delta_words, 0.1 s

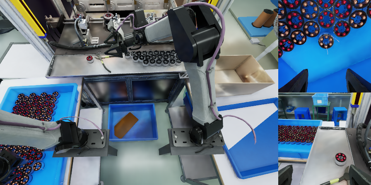R -146 417 469, -96 24 -16, -16 2 99, 68. L -448 561 -26, 1 100 0, 44 0 90, 47. Camera 688, 1 88 48, 100 -1 0

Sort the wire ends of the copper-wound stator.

done
